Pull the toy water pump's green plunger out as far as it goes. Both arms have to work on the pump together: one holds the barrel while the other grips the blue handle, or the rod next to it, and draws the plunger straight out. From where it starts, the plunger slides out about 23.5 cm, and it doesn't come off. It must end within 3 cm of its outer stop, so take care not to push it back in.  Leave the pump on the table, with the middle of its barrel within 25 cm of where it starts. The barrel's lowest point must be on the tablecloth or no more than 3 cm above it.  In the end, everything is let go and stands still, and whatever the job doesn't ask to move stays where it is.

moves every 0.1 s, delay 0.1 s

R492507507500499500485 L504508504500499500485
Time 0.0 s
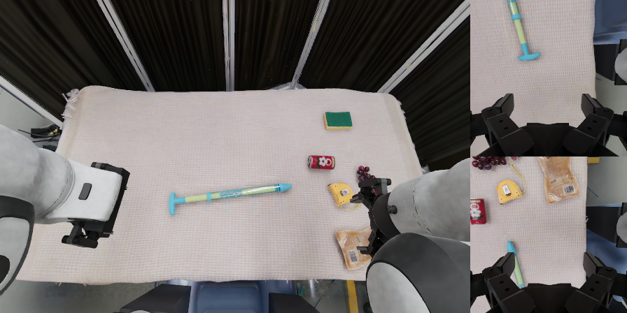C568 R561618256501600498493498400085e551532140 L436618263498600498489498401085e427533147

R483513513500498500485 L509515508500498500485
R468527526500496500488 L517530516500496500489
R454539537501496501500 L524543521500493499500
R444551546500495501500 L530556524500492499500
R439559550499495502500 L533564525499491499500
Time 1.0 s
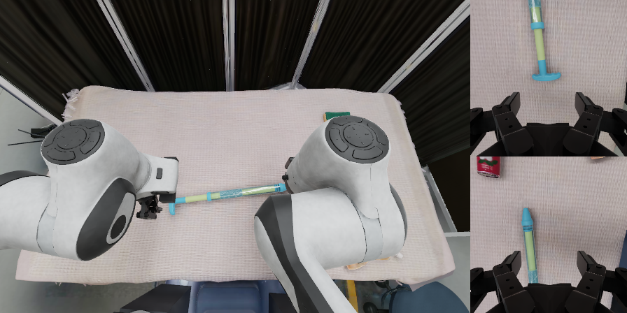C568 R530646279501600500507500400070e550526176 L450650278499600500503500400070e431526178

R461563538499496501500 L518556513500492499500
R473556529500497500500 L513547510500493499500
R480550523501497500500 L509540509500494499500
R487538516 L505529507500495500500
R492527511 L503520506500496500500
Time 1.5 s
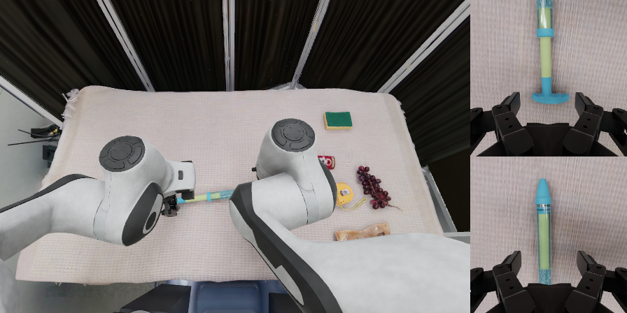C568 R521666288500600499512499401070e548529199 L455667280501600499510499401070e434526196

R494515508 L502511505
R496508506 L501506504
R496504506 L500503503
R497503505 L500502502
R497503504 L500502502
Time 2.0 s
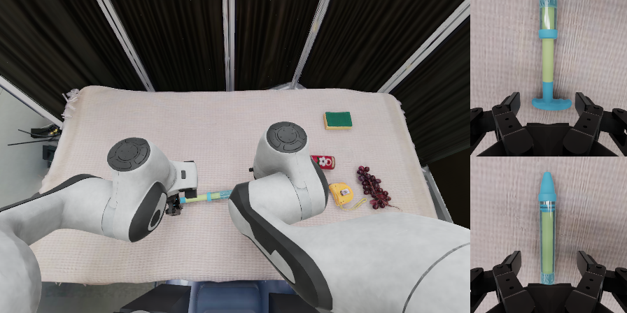C568 R520669289499600499512499401070e547531204 L456669281501600499512498401070e434527200

R497504503 L500502502
R497504503 L500502502
R497504503 L500502501
R497504503 L500502501
R497504503 L499502501
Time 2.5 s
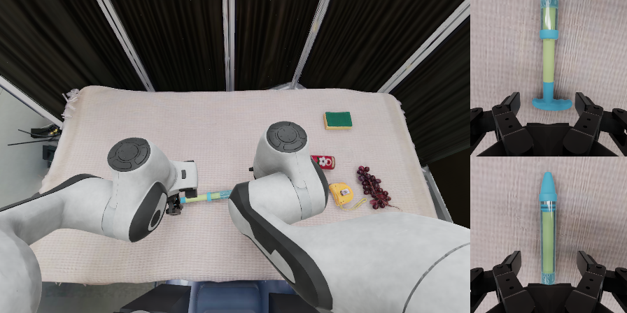C568 R520669289500600499512499401070e547531204 L456669281501600499512499401070e434527200

R497504502 L499502501
R498504502 L499502501
R500502501 L499502501
L499502501
L499502501
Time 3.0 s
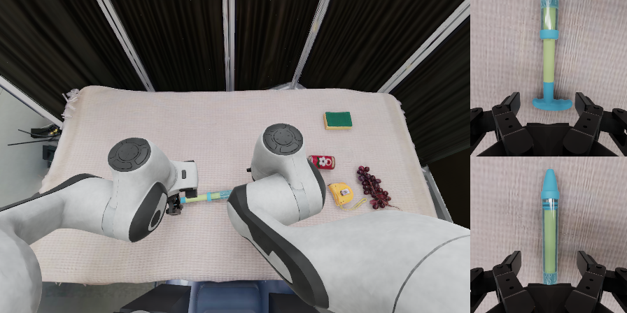C568 R519670289500600500512500401070e547532205 L456669281501600499512499401070e434527200

hold
hold
hold
hold
hold
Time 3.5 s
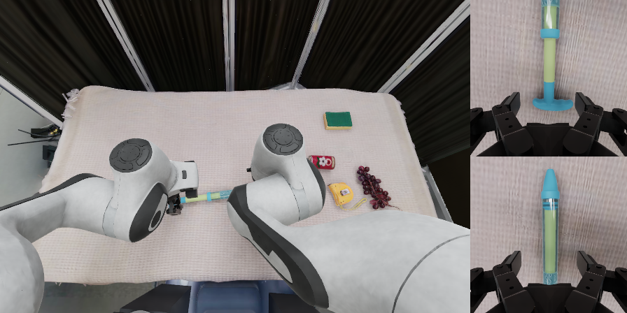C568 R519670289500600500512500401070e547532205 L455670281500600499513499401070e434527201

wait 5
R497511498 L499511499
R494522497 L497522497
R494522497 L497522497
R494527496 L497526496
R496527496 L497526496
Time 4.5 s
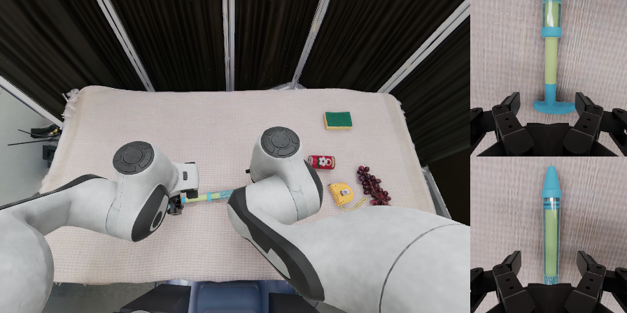C568 R518673289500600501512501401070e547533208 L455674282500600500512500401070e434528205

R497526497 L497524496
R498524498 L497522496
R498520498 L497518497
R498516499 L496515498
R498514500 L496513498
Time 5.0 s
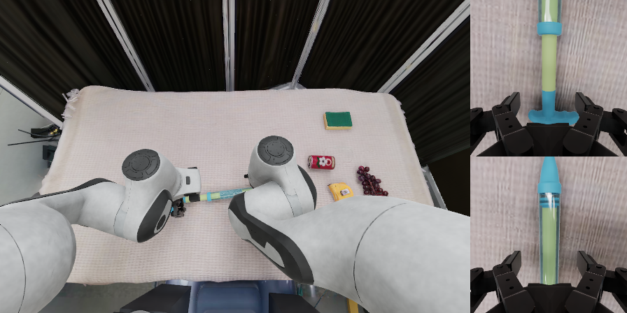C568 R518682289500600500513500401070e546536214 L455682281501600499512499401070e435531213

R498513500 L496511499
R498513500 L496511499
R498513501 L496511500
R498510501 L496508500
R498507501 L497506500
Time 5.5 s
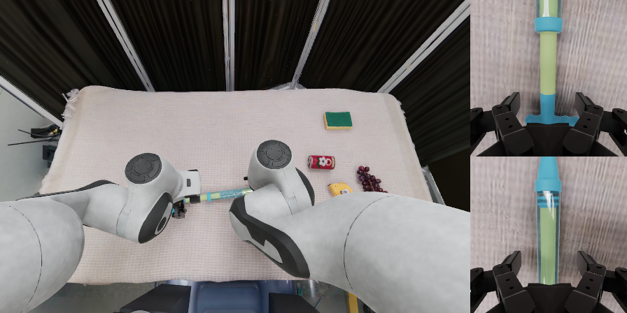C568 R518685288500600500513500401070e546537216 L455686281501600499512499401070e435532216

R498504502 L497503500
R498503502 L498501501
R498502502 L498501501
R498503501 L498501501
R498503501 L498501501
R498503501 L497501501
R498503501 L497501501
R499503501 L498501500
R499503501
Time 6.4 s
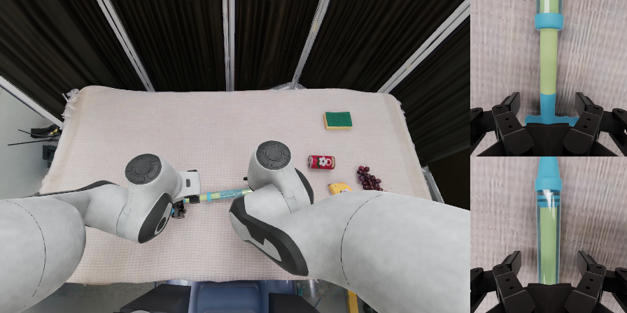C568 R518686288500600500512500401070e545538217 L454686281501600499513499401070e435533217

R499502501
hold
hold
hold
hold
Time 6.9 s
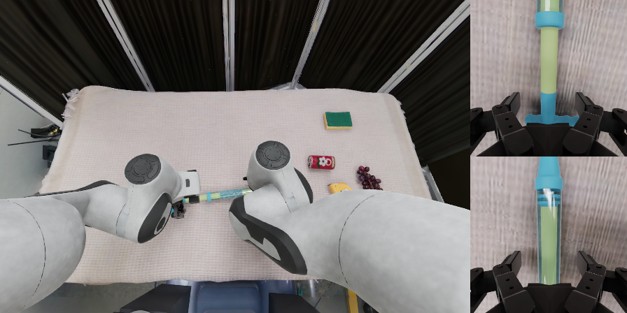C568 R517686289500600500512500401070e545538217 L454686281500600499513499401070e435533217

hold
hold
hold
hold
hold
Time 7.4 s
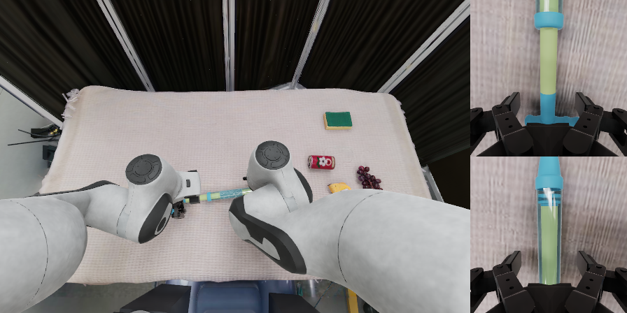C568 R517686289500600500512500401070e545538217 L454686281500600499513499401070e435533217

R500500500500500500460 L500500500500500500460
R500500500500500500460 L500500500500500500460
R500500500500500500460 L500500500500500500460
R500500500500500500460 L500500500500500500460
R500500500500500500460 L500500500500500500460
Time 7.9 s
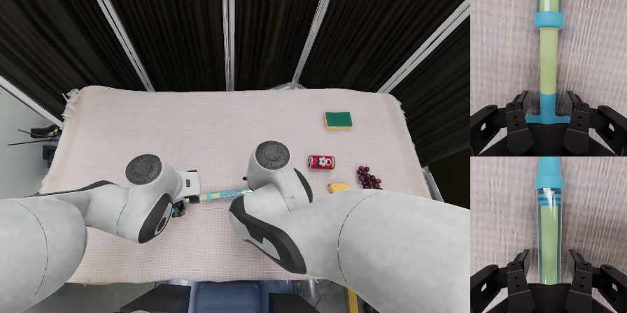C568 R517686289500600500512500401038e545538217 L454686281500600499513499401039e435533217

R500500500500500500461 L500500500500500500461
R500500500500500500470 L500500500500500500470
R500500499500500500471 L500500500500500500479
R500500499499500500471 L500500500500500500481
L500500500500500500481
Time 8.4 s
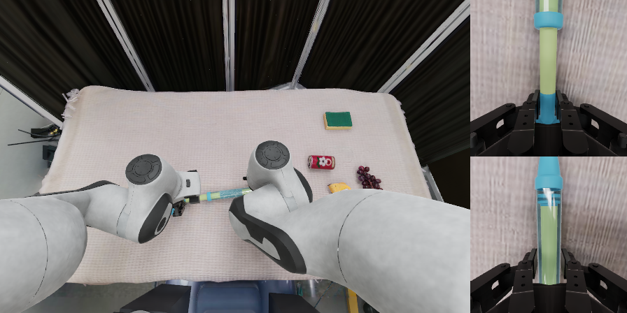C568 R517686289500600500512500401029e545538217 L454686281500600499512499401019e435533217

L500500500500500500481
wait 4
L492500499
L484500498
L468500496
L454500494
L440500491
R501500498 L432500489
R501500497 L428499488
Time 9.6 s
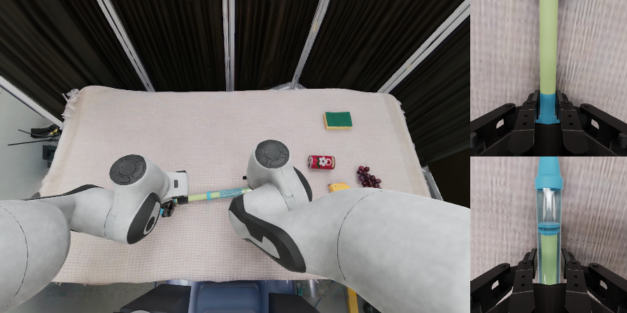C568 R517686289500600500512500401029e545539218 L441687280499600499512499401019e431532216

R501500497 L429499488
R501500497 L431499489
R501500497 L435499489
R501500497 L439499489
R501500497 L443499490
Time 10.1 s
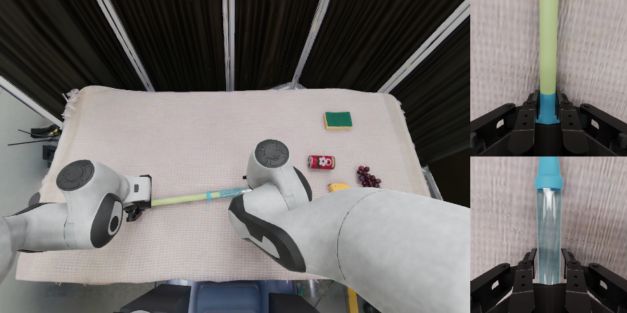C568 R517686289500600500512500401029e545539218 L416687277499600498512499401019e424531214

R501500497 L450499491
R501500497 L455499492
R501500498 L464499494
R501500498 L469499496
L478499498
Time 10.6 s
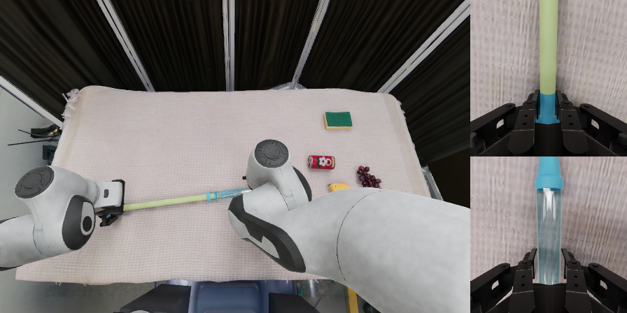C568 R517686289500600500513500401029e545539218 L400687274499600499513499401019e420531213

L484499499
L490499500
L493499501
L495499501
L495499501
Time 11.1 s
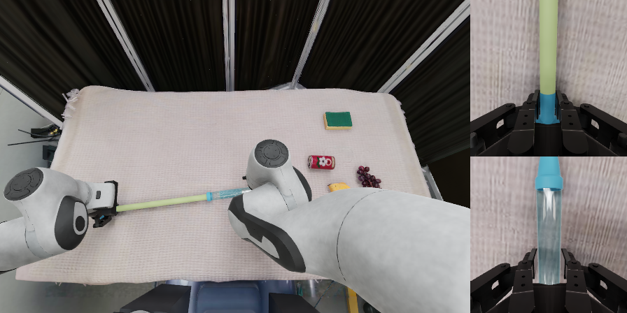C568 R517686289500600500513500401029e545539218 L397687273499600499513499401019e419532213

L495499501
L495499500
L496499500
L498500500
hold
hold
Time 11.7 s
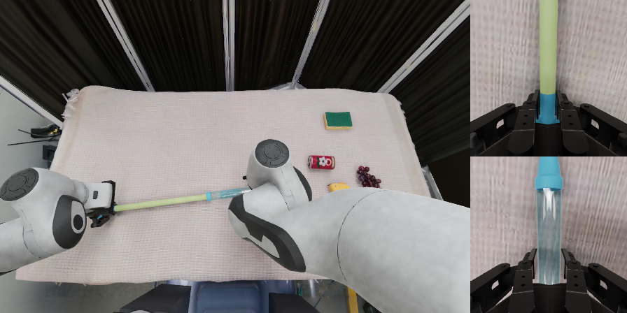C568 R517686289500600499512499401029e545539218 L396686273500600499513499401019e418532213

hold
R501500499501500500540 L501499500500500500540
R501500499501500500540 L501499500500500500540
R500499500501500500540 L501499500500500500540
R498497503501499500533 L501498500500500500540
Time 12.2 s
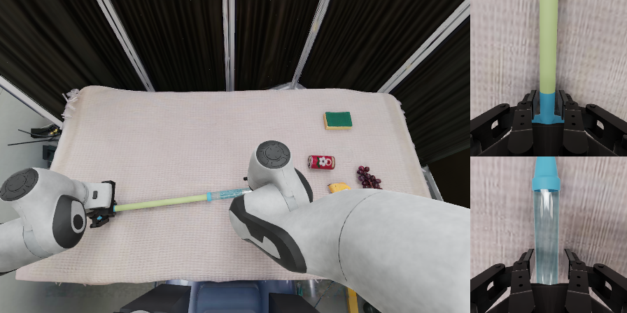C568 R518687287500600498511498401042e545538217 L395686273500600499512499401033e418532213

R496486507502499500524 L502490500500500500533
R495477508503499500515 L502482499500500500524
R495462508503498500506 L502466499500500500516
R495448508503498500500 L503452497500500499508
R495441507503497500500 L503444496
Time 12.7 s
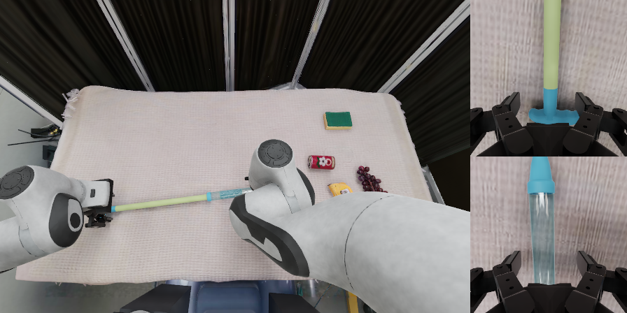C568 R518682287500600498510498400070e546536213 L395682275500600500513500401070e420530208

R496439506503497500500 L504441494
R497448505503497500500 L504450492
R498459504503497500500 L504460491
R498474504502497500500 L504476490
R498485504502497500500 L504487490
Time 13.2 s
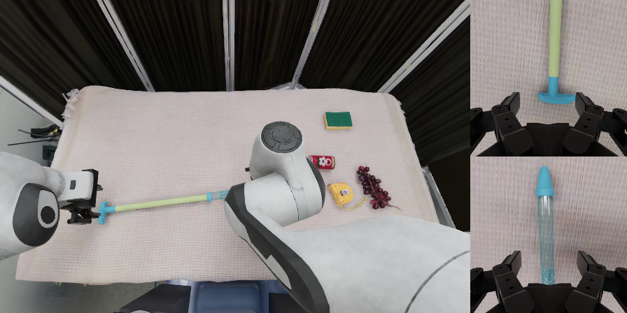C568 R518666288500600498509498400070e547531202 L395665276500600502513501401070e424526194

R497491504502497500500 L504495490
R497494505502497500500 L503498490
R497494505502496500500 L503498490
R496493506502496500500 L503498490
R496493507502497500500 L503498490
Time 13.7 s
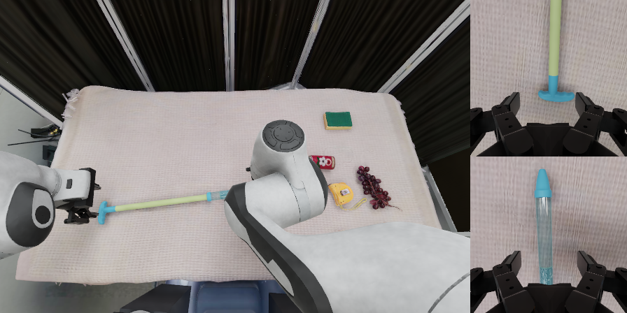C568 R518666287500600498510498400070e547530201 L395664276500600502513501401070e425526192

R496492507502497500500 L503498490
R496492507502497500500 L503498490
R496492507502497500500 L503498492
R496492507503497500500 L502497494
R496492508503497500500 L501497496
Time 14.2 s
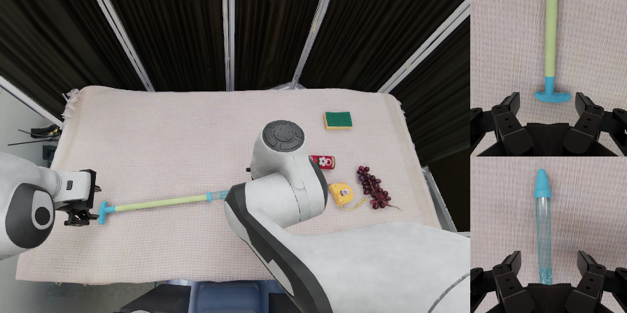C568 R518666287500600498510498401070e547530201 L396664274501600500513500401070e425526191

R496493507503497500500 L501498497
R497494507502498500500 L500499498
R497494507502498500500
R497494507502498500500
R497494507502498500500
R497494507502498500500
R497494507502498500500
R497495506
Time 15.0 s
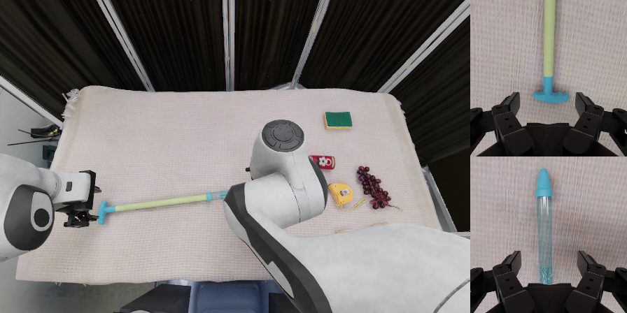C568 R518665287500600499511499401070e547530200 L396664274501600500513500401070e426525190

R498497505
R499499503
R500500502
hold
hold
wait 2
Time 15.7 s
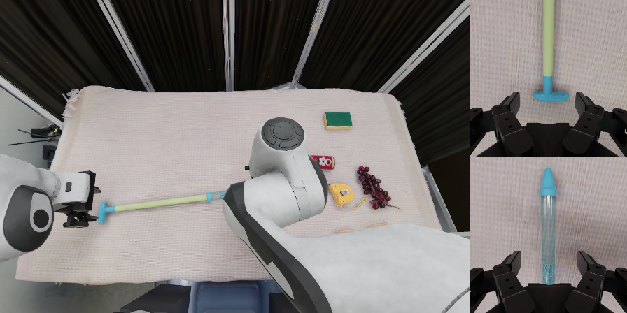C568 R517664288500600500512500401070e547530200 L396664273501600500513500401070e426525190

done
